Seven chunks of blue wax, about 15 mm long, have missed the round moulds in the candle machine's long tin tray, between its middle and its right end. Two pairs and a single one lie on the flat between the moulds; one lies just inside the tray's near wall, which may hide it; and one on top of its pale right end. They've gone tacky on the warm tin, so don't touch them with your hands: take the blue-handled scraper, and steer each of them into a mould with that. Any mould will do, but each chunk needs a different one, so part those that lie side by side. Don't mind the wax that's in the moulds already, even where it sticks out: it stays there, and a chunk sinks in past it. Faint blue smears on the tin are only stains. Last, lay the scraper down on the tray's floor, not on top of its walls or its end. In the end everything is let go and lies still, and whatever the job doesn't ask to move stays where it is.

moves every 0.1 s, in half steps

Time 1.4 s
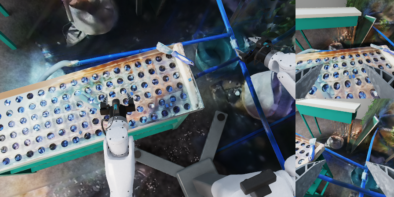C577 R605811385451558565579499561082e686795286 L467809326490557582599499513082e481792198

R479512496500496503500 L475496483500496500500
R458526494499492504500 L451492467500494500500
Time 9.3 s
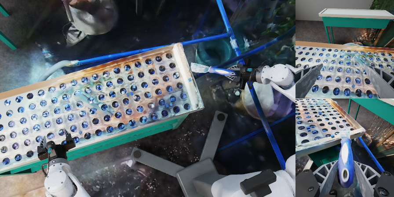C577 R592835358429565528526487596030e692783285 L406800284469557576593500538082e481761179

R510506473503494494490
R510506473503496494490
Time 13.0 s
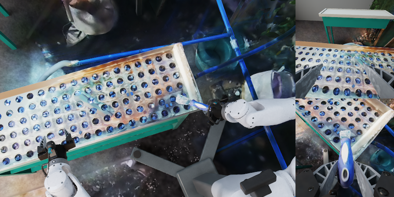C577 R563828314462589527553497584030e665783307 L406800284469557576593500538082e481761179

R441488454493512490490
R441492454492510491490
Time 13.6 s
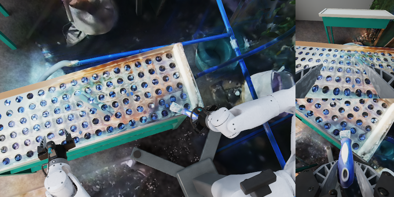C577 R552828304473593525563498578030e644774314 L406800284469557576593500538082e481761179

R475500483497504497490e460462508
R479502484497502497490e469452505
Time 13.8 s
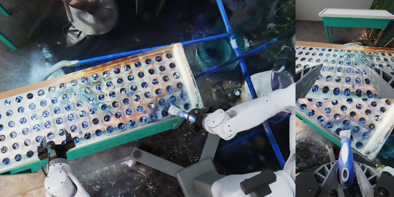C577 R550829302474594523564499577030e641772314 L406800284469557576593500538082e481761179

R484494496500502497490
R485496493500504497490
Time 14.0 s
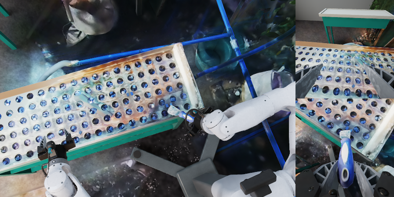C577 R549828301476594523565498576030e638768315 L406800284469557576593500538082e481761179

R485500493e476462501
R486500489499502499490e477452500
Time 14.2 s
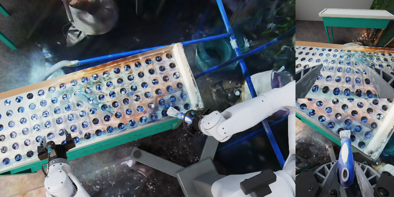C577 R548829300476595522566499575030e636766315 L406800284469557576593500538082e481761179

R489496497
R490496498
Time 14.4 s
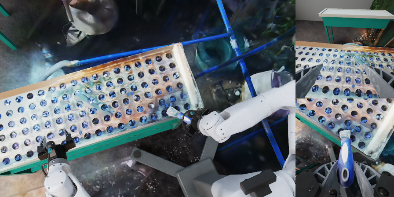C577 R547829299477595523566498575030e635763315 L406800284469557576593500538082e481761179

R496498499e493486499
Re497486500
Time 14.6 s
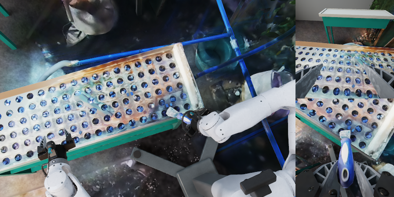C577 R547829299477595523566498575030e634762315 L406800284469557576593500538082e481761179

R497498503
hold
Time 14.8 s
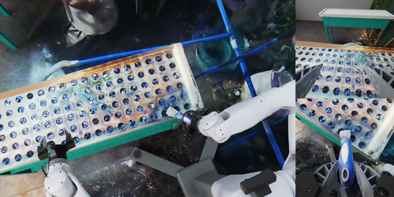C577 R546829299477595523566498575030e634761315 L406800284469557576593500538082e481761179

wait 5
R501510501499502499490
R503522500
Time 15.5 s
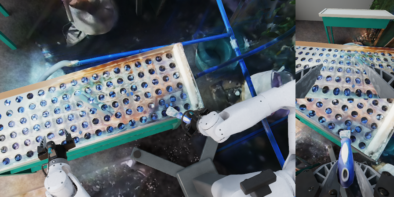C577 R546830300477595523567498574030e634762315 L406800284469557576593500538082e481761179

R497520503
R491510506e492474497
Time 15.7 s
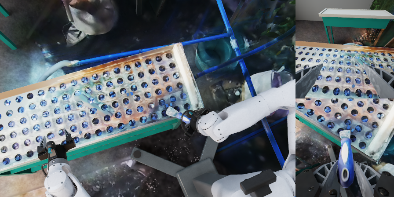C577 R546832300478595522567499574030e633762315 L406800284469557576593500538082e481761179

R483502511e484466496
R477496522
